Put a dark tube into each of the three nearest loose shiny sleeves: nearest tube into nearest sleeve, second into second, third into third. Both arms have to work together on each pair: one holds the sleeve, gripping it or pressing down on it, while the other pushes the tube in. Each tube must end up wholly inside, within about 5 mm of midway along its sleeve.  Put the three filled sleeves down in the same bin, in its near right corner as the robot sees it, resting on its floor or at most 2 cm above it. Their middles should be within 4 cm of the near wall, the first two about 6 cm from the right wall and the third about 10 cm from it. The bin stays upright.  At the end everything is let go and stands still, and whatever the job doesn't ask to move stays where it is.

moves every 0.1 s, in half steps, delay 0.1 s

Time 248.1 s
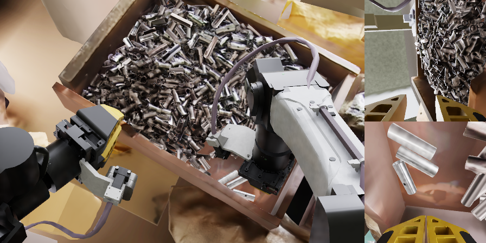C568 R537668289505598479553515583000 L476638306563534570476594475027

R506402500527500520500
R505438496516500515500
R504470494505500509500
R503494492
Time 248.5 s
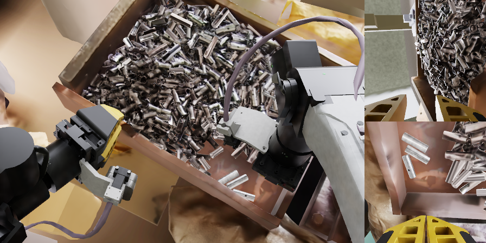C568 R537654290497600493552507585000 L476638306563534570476594475027

R506500493
R507500495
R509500495
R507500495
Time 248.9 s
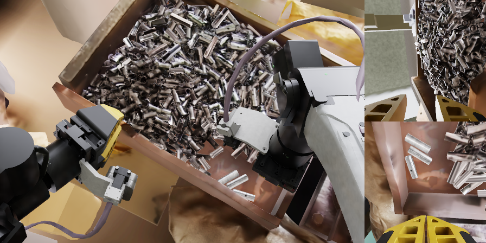C568 R537653290496600493552508585000 L476638306563534570476594475027

R506500498
hold
hold
hold
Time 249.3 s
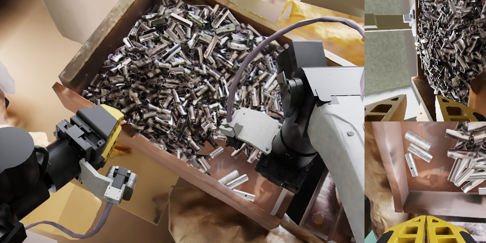C568 R538653289496600492552509585000 L476638306563534570476594475027

hold
R487512511506536498500
R474524521509572495500
R462534525510604494500
R456544513506618493500
R455550506503626492500
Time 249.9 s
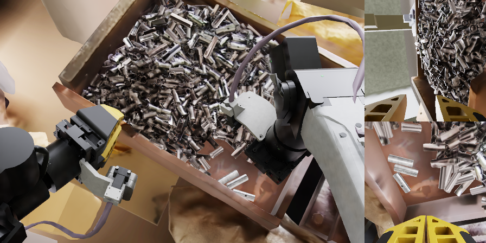C568 R534655295496600502576502565000 L476638306563534570476594475027

R460554507503630490500
R466558507502634489500
R471564507500636489500
R473564508501636487500
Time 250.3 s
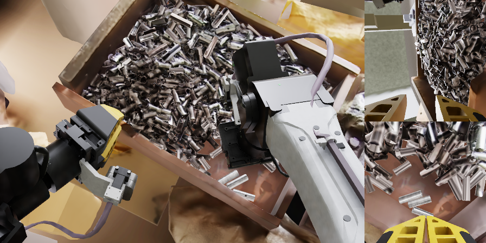C568 R526659299499600509599500511000 L476638306563534570476594475027

R473562513505636485500
R485560510502600484500
R497556510502564484500
R508552503498534484500
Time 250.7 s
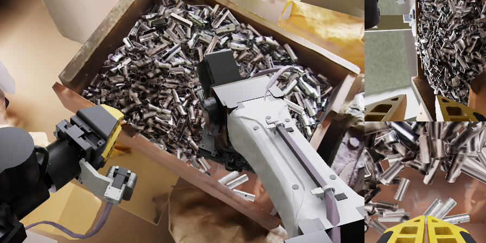C568 R522668300508600504590494457000 L476638306563534570476594475027

R508550499494518485500
R504534500498508488500
R501520504500504489500
R500512506503502490500
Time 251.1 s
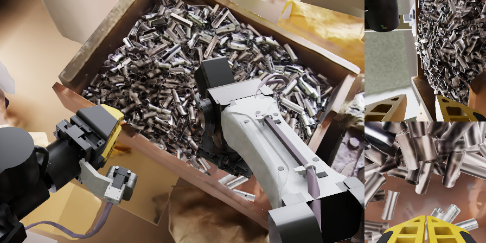C568 R523674299511599499585490448000 L476638306563534570476594475027

R500512506503502490500
R501512504503502490500
R501512504503500490500
R501510502502500493500
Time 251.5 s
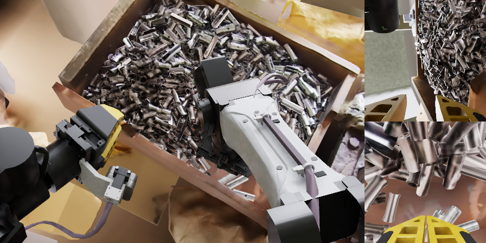C568 R523675300513599500584489447000 L476638306563534570476594475027

R502508499
R502504499
hold
hold
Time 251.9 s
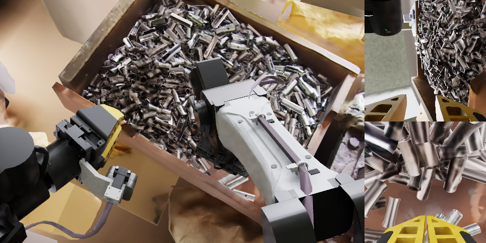C568 R523675300515599501584487447000 L476638306563534570476594475027

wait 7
R499502496
hold
hold
hold
hold
hold
hold
R499508498
R499514498497500499500
R499516498
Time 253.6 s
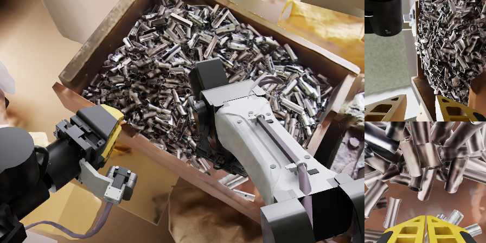C568 R523676300516599501584487447000 L476638306563534570476594475027

R499516498
R500514500498500501500
R502512499
R501514497
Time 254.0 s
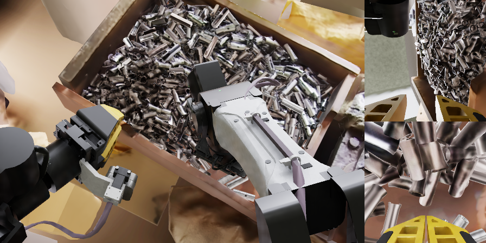C568 R522678300516599500584487447000 L476638306563534570476594475027

R501508497
R501506497
hold
hold
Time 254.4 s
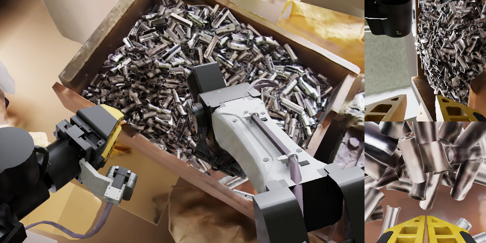C568 R522679300516599500584486448000 L476638306563534570476594475027

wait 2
R503502492496500500500
R506500487493500498500
R509500484492500497500
R511500483492500495500
R511498483492500495500
R513500482491500493500
R511498489493500494500
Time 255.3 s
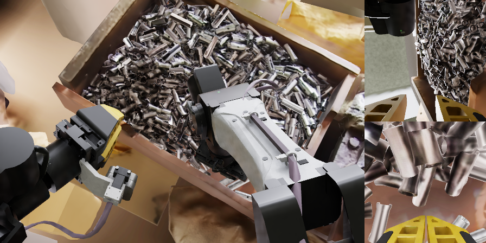C568 R523680298517598496584483448000 L476638306563534570476594475027

R509498495
R508496499
R506496500
R506496500
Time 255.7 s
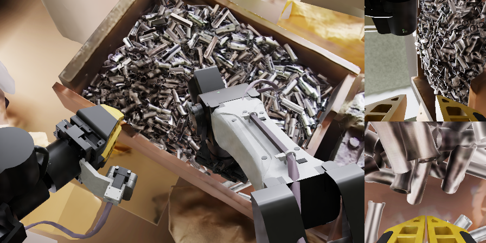C568 R523680297518598494584482448000 L476638306563534570476594475027

R508496499
R508496499
R506496500
R503482514506500498500
R497468527510500498500
R503446518506500498500
R508426510503500497500
R515412501503486503500
R523402498508472510500
R529394487510448520500
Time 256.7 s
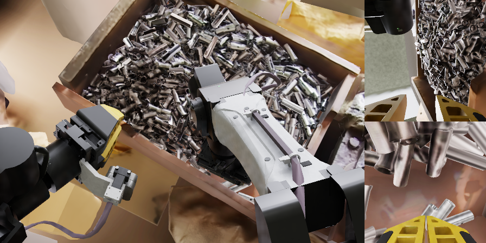C568 R524674294519598489585478452000 L476638306563534570476594475027

R543400466504434526500
R548412447495420527500
R542418443494414530500
R538420443497408531500
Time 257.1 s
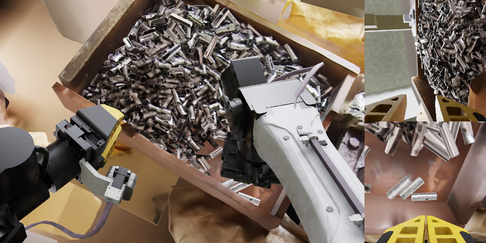C568 R531661288510599493597488479000 L476638306563534570476594475027

R536420443498408533500
R521442464501432525500
R507464485505456518500
R498480494504476511500
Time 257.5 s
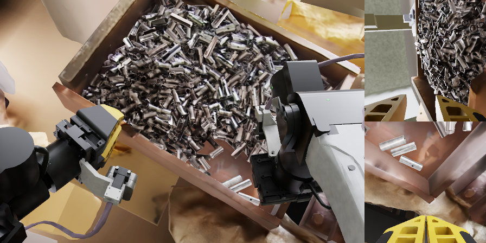C568 R537652280500600491599501516000 L476638306563534570476594475027

R500482496505488507500
R502482495504494505500
R502482495504498505500
R501484497
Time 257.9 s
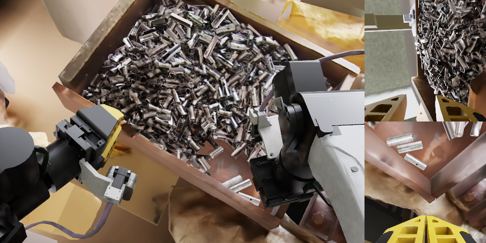C568 R537651280498600491597504524000 L476638306563534570476594475027

R500488500
R500494500
hold
hold
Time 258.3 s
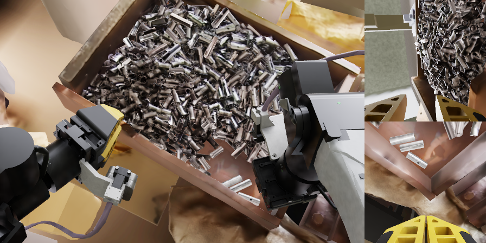C568 R537649280497600492597505524000 L476638306563534570476594475027

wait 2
R497468486502500499540
R492438473502500499540
R492444486504500500527
R494464511511500500506
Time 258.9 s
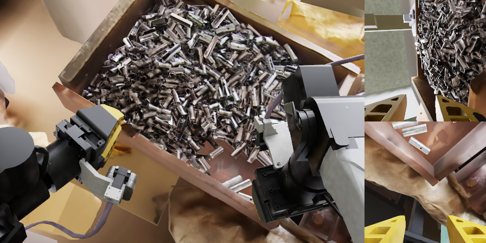C568 R537645275497599489597506524040 L476638306563534570476594475027

R493488515506500500500
R494496511
R494496511
R494496511
R494496511
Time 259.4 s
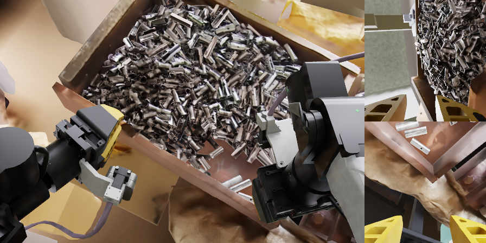C568 R537642275497600492597505524044 L476638306563534570476594475027

R495498508
R498500505
hold
hold
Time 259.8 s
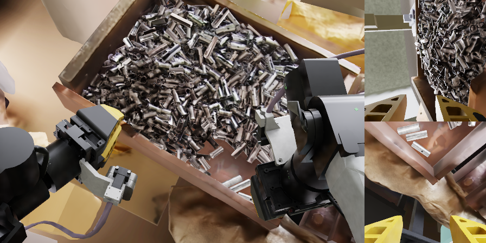C568 R537641276497600493597505524044 L476638306563534570476594475027

hold
hold
hold
hold
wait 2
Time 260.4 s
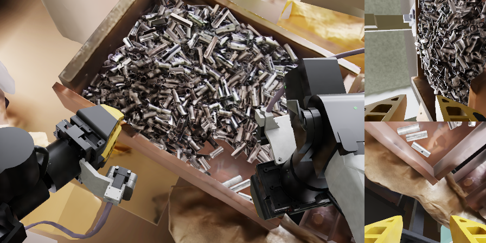C568 R537642276497600493597505524044 L476638306563534570476594475027

hold
hold
hold
hold
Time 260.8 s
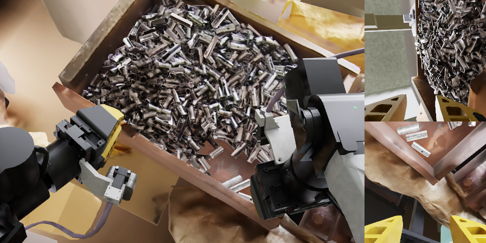C568 R537642276497600493597505524044 L476638306563534570476594475027

hold
hold
hold
hold
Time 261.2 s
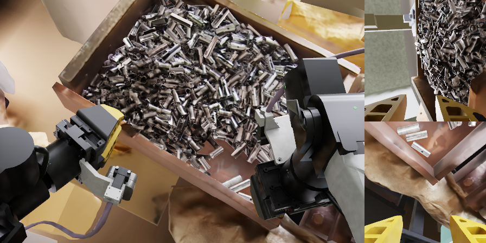C568 R537642276497600493597505524044 L476638306563534570476594475027

hold
hold
hold
hold
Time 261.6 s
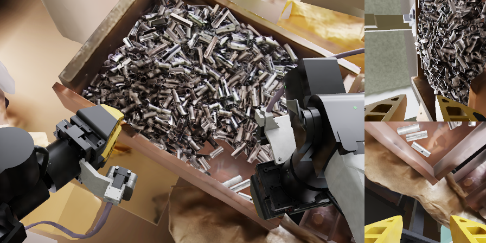C568 R537642276497600493597505524044 L476638306563534570476594475027

done
